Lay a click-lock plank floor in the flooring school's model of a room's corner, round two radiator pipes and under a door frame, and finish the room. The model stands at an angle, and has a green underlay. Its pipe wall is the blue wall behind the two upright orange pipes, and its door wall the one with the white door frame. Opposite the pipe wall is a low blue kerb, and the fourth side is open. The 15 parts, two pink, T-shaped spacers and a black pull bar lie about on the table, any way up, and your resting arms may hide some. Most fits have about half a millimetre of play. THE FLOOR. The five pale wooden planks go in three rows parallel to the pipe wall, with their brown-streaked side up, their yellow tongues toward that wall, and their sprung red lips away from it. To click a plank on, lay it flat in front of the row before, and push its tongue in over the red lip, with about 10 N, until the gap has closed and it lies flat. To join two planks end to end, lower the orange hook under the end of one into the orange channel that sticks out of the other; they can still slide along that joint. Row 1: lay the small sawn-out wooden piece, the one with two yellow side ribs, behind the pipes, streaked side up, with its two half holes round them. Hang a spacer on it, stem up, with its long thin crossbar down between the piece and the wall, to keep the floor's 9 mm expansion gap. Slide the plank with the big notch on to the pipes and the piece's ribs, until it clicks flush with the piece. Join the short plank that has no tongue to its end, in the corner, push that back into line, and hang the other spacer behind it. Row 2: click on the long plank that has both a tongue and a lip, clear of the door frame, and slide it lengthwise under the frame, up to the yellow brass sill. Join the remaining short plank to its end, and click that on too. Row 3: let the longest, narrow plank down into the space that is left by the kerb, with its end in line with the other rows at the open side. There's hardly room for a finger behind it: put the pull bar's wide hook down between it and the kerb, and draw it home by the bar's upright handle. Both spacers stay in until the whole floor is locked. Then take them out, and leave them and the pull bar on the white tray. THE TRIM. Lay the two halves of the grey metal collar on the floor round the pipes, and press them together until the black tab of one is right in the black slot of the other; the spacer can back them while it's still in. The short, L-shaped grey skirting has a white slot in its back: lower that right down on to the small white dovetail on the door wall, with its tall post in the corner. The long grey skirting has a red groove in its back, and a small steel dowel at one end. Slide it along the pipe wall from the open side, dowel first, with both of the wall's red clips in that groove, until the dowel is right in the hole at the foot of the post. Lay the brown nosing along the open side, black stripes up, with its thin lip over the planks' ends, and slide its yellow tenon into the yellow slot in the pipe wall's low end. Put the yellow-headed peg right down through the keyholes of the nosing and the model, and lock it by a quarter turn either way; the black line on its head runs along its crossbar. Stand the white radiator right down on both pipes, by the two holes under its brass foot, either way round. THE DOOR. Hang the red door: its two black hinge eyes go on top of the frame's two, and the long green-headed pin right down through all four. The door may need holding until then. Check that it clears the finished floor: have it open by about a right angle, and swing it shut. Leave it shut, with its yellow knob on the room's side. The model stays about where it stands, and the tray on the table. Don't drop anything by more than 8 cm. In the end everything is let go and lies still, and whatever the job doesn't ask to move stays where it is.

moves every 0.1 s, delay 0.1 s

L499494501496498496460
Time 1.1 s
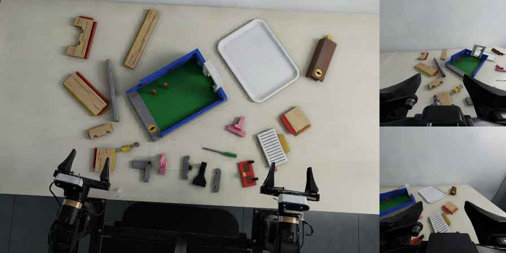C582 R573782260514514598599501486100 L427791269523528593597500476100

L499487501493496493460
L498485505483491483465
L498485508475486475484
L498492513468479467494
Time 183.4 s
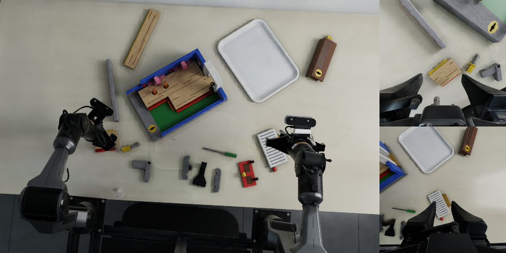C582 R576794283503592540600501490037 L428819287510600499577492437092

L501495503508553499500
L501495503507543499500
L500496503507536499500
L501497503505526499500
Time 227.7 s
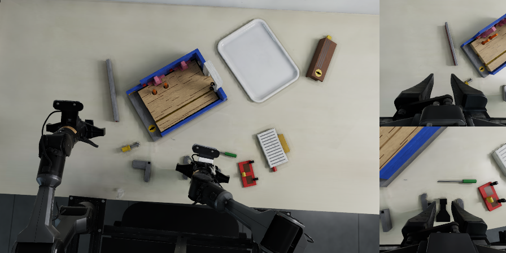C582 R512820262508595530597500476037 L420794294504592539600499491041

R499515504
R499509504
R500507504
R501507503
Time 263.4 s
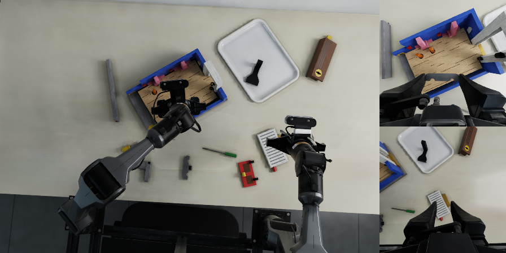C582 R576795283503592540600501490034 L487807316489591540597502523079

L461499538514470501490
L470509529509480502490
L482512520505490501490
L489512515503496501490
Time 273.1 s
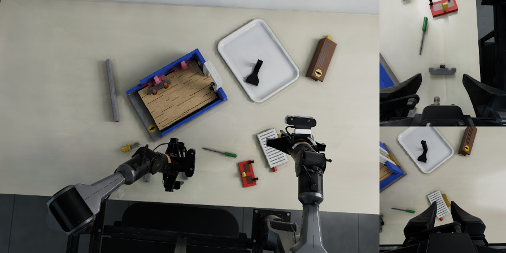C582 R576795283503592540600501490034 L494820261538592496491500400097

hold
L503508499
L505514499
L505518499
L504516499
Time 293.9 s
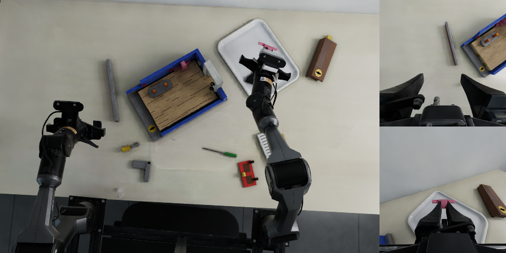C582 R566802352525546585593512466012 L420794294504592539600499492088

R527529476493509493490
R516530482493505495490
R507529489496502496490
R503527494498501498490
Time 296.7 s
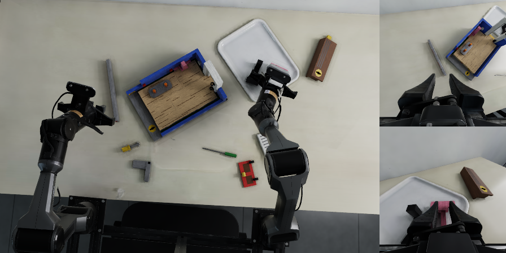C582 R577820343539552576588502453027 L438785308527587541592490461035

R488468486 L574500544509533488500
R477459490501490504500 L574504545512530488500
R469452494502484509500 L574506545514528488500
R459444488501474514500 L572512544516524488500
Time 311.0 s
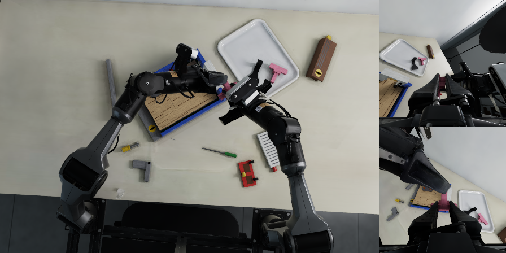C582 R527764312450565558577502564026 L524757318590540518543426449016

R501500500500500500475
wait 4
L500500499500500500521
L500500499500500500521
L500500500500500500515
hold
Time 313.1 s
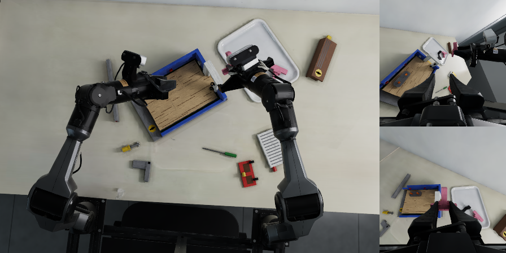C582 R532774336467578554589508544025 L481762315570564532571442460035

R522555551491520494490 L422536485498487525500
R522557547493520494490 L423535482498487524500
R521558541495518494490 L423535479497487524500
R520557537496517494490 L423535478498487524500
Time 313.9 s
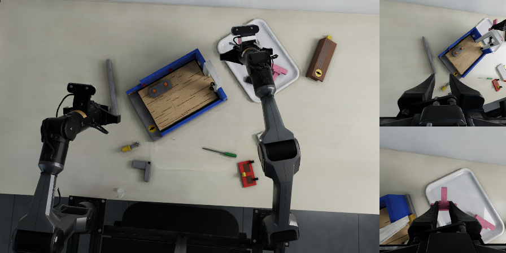C582 R544815358494589546600502510025 L434784300521590539597484485035

R502519509504501499490 L456525482500494515500
R501517506503500499490 L465523485500495512500
R501517504 L477518491501497509500
R501516503 L484515495501498506500
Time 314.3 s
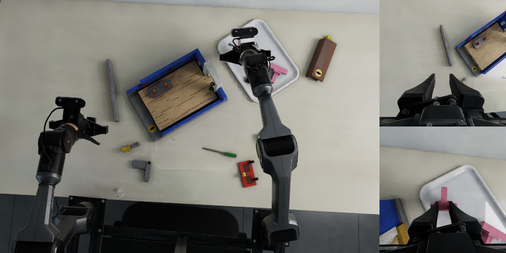C582 R544822359494588547600502509025 L423792294507592538599496490035

R501512503 L490508499502499504500
R501508503 L493503501502500503500
R501503503 L495500501
R501500502 L495499501
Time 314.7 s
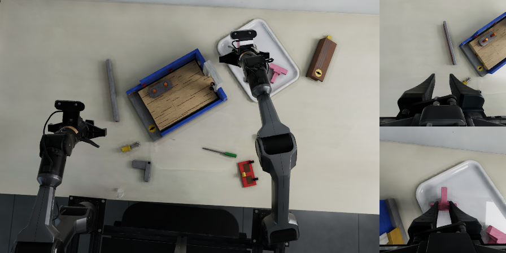C582 R544826360494588547600502508025 L421794294505592538600498491035

R501499502 L495500501
R501498502 L495500501
R501498502 L495500500
R501498502 L495500500
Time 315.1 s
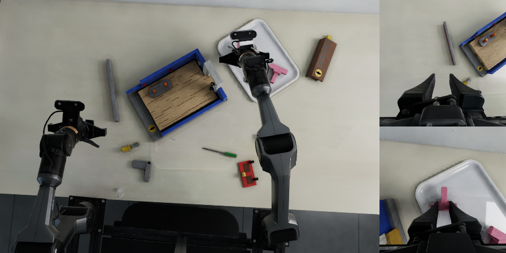C582 R544826359494588547600502508025 L421794294505592538600498491035

R501498502 L495500500
R501497502 L495500501
R501497502 L495500501
R501497502 L496500500
R500497502 L497500500
R500498502 L497500500
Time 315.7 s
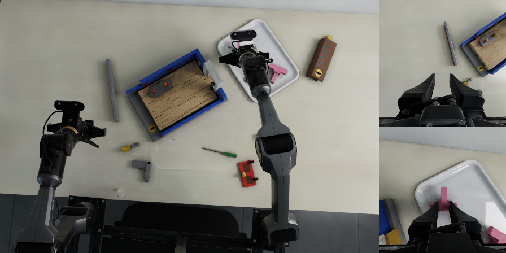C582 R544826360495588548600501508025 L421794294505592539600499491035

R500497502 L497500500
R500497502 L497500500
R501498502 L497500500
R501497502 L497500501
R501497502 L497500501
R500497502 L497500500
R501497502 L498500500
R501497502 L498500500
R500497502
R501497502
R501497502
R501498502
R501497502
R501497502
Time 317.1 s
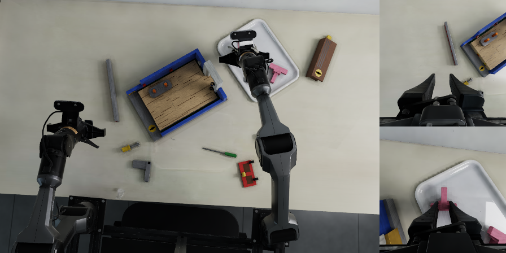C582 R544826360495588548600501508025 L420794294504592539600500491035

R501498502
R501497502
R501497502
R500499501501500500517 L507496498499506502500
R500500501500500500517 L515491496498513505500
R500500501500500500513 L528495488496529512500
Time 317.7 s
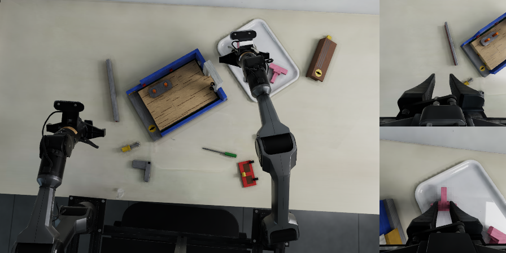C582 R544826360495588548600501508034 L421794293504592539599501489035

L539498482494541518500
R500490498 L544506475494551523500
R500482496 L545511471494556525500
R501472493 L541515469495559527500
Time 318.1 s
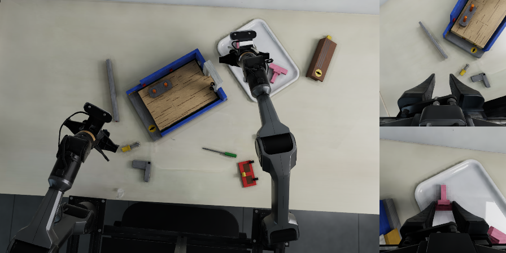C582 R544826359495588547600501508041 L436794287502594533577519439035

R502463491 L537519466496560528500
R510455484500501500500 L531522464497560530500
R518450477 L528522465498560530500
R528447465498503500500 L524522466500559530500
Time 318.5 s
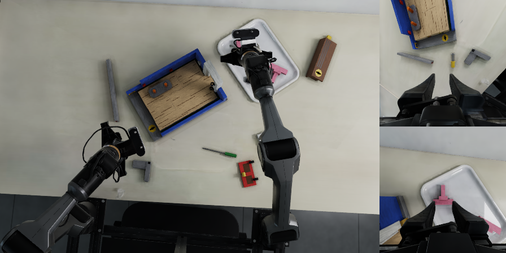C582 R545815356495588548600501508041 L447799277497595532521532408035

R537445457497504499500 L522521466502559530500
R541449448497505499500 L520521467504559529500
R541454442497504499500 L519520468505559529500
R538463436497504499500 L517520469506559528500
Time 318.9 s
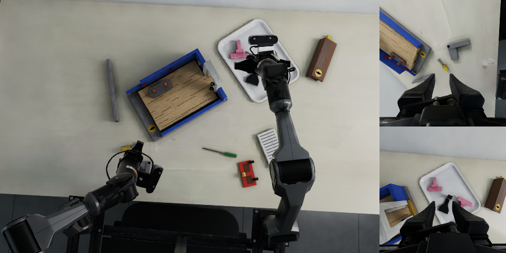C582 R557795340498589546600501503041 L457806265493591541441529425035

R536469432497504500500 L518520470508559527500
R533478428497504500500 L515521473508554523500
R531484425497504500500 L513520476508549521500
R526493424497504500500 L510520480507540517500
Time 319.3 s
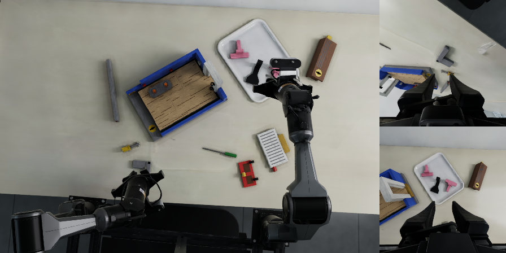C582 R568786317500590543600501498041 L463812255501586551403514478035

R522500425497504500500 L508520483506533515500
R517508432497504500500 L503519490504522511500
R513514440497504500500 L500518494502515508500
R508517454498503500500 L498512498502508505500
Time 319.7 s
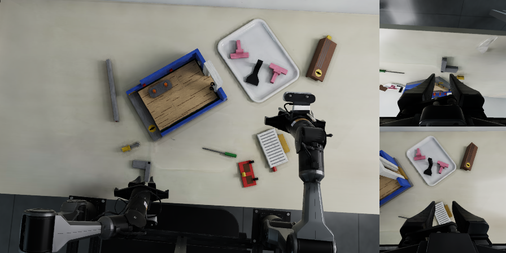C582 R574787295502591540600501493041 L465817251507584553400504506035

R506519465 L497507499501504504500
R504516479 L497504500501502503500
R503513489 L497503500501501503500
R502506496 L496503500501501503500
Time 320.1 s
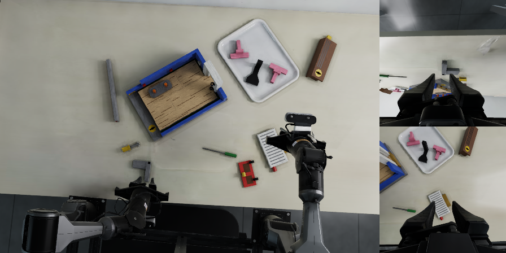C582 R576794283503592538600501491041 L465819250508585553401503511035

L496503501501500503500
L496503501501500503500
L496502501501500503500
L496502501501500503500
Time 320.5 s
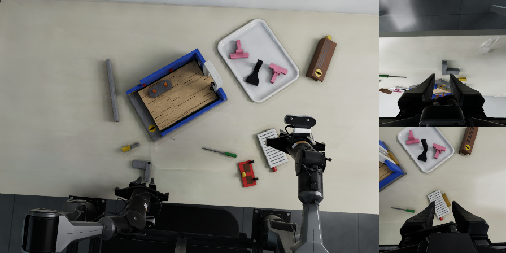C582 R576795283503592539600501491041 L465819250508585553401503511035

L496502501501501503500
L496502501501501503500
L497502501501500503500
L497502501501500503500
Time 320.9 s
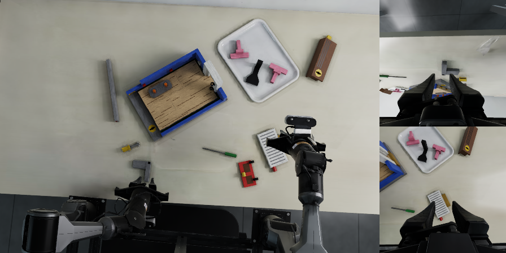C582 R576795283503592540600501491041 L465819250508585553401503511035

L496502501501500503500
L497502501501501503500
L497502501501500503500
L497502501501500503500
L497510503502500503500
L497516505502500503500
L496519506501500503500
L496517506501501503500
L496511505
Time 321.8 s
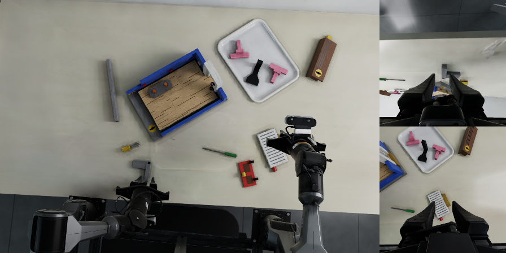C582 R576795283503592540600501491041 L465824251508584553401502511035

L497510504
L496510504
L496511504
L496510504
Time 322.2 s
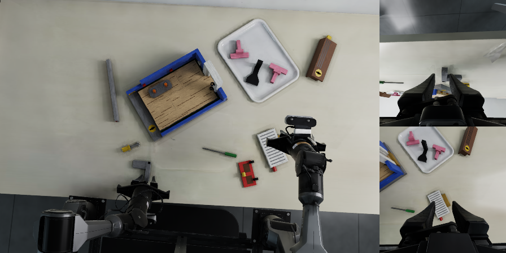C582 R576795283503592540600501491041 L466826252508584553401502512035

L496510504
L496509504
L495506504
L495504503
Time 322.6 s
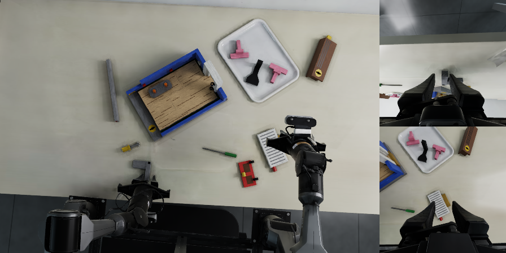C582 R576795283503592540600501491041 L466828253508584553401502512035

L495503502501499503500
L495502502501499503500
L495502502501499503500
L495502502501499503500
L495502502
L495502502
L495502502
L495502502
L495502502
L495502502
L495502502
L495502502
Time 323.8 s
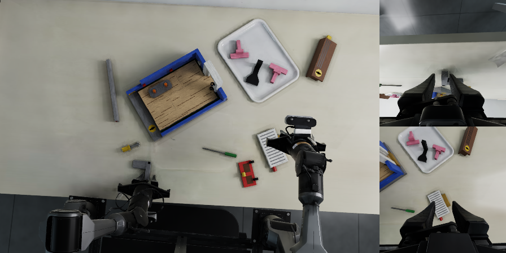C582 R576795283503592540600501491041 L466829253508584553401502512035

L496501502
L497501502
L497500502
L498499501
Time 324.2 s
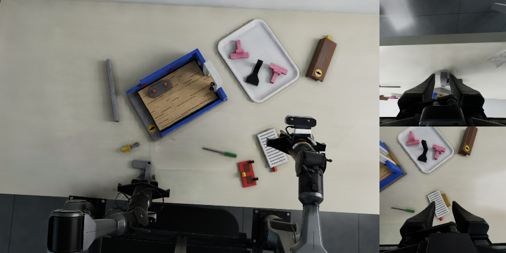C582 R576795283503592540600501491041 L465829253507584553401501512035

L498499501
L498499501501500501464
L498499501501500501464
L498499501501500501480
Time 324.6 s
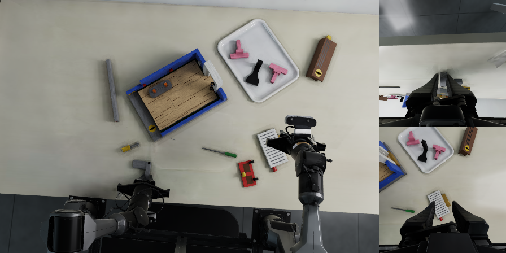C582 R576795283503592540600501491041 L465829253507584553401501511014

L499499501501500500487
L499499501501500500487
L498499501501500501487
L498500501
L498499501
L498499501
L498499501
L499500501
L499500501
L499499501
L499499501
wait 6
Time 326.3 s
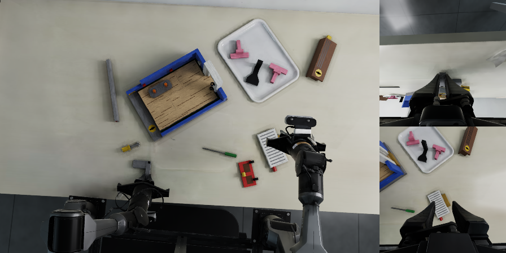C582 R576795283503592540600501491041 L465829253506584554401500511014

hold
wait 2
L500493500
L500486500
L504476501500498496490
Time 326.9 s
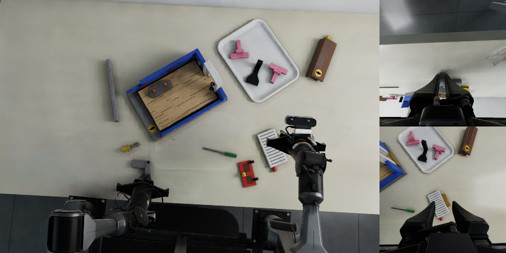C582 R576795283503592540600501491041 L464828253505584554401498511014

L509469501500496493490
L529465508497487480490
L546464515494479469490
L561463526491472459490
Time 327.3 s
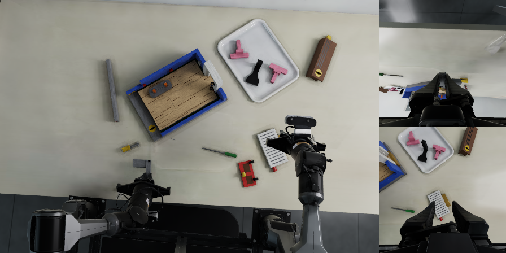C582 R576795283503592540600501491041 L470818256511584554401513499014

L568462531489470453490
L568459539488471452490
L566457544488473453490
L560457550488475454490
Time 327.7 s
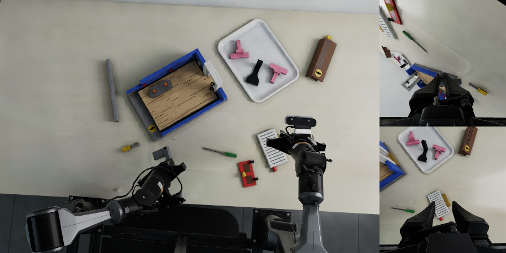C582 R576795283503592540600501491041 L487808266530580552421551466014

L554455554488476454490
L547454559487478455490
L541453561486480456490
L533454565484482456490
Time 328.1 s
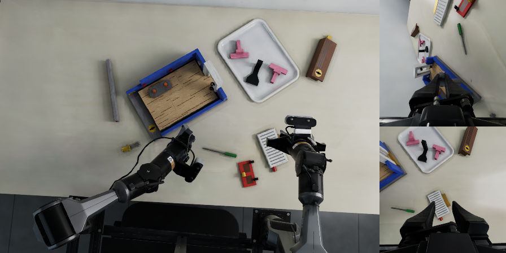C582 R576795283503592540600501491041 L504794288552566555474573437014

L526454568483483456490
L517460563484487462490
L510471547485491471490
L505474550482493472490
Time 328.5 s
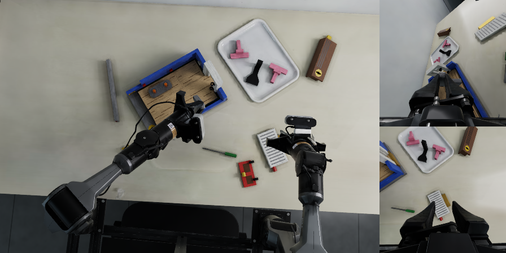C582 R576795283503592540600501491041 L509785308563552557514565425014

L496482558477493471490
L488487568472491469490
L480503566470492472490
L478517559471493476490
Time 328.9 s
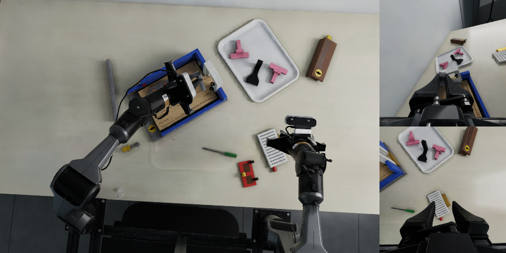C582 R576795283503592540600501491041 L505783333572545553543531415014

L484530542475496484490
L490538529480499490490
L498534518487501494490
L505528512493503497490
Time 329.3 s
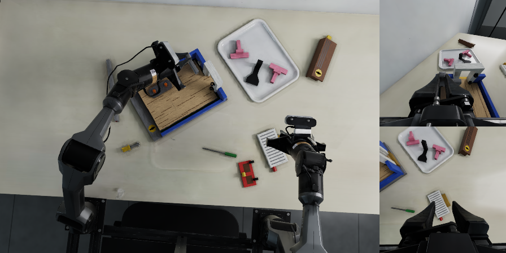C582 R576795283503592540600501491041 L499795346574547548552505415014

L506516509498503498490
L506507508500502497490
L505498505501502497490
L504492503501502497490
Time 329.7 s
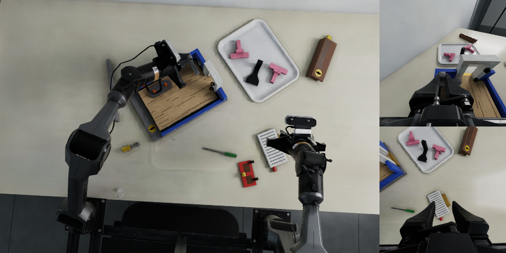C582 R576795283503592540600501491041 L500805348574550545551501414014

L503489501501502497490
L503488500501502497490
L502489500501502497490
L502489500501501497490
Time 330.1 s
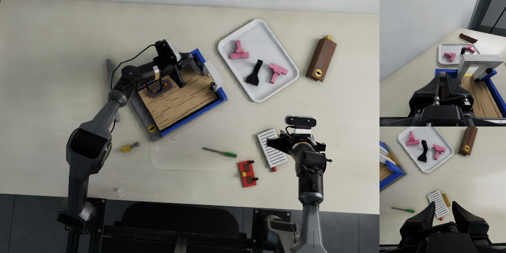C582 R576795283503592540600501491041 L501805349575549545551501414014

L502489500501501497490
L502489500501501497490
L502490500
L502490499
L502490499
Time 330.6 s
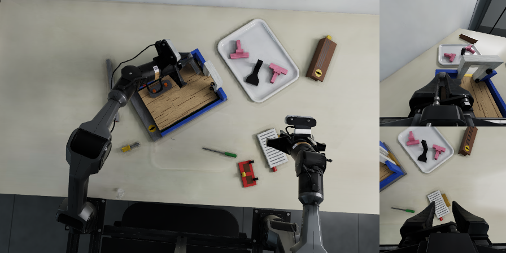C582 R576795283503592540600501491041 L501805349575549545551501414014

L502491499
L502491499
L502491499
L502491499
L502491499
L502491499
L502491499
L502491499
L502491499
L502491499
L501492499
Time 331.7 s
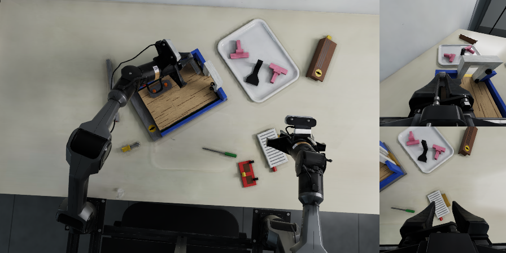C582 R576795283503592540600501491041 L501805349575549544551500414014

L500493500
L500494501
L500496501
L500496501
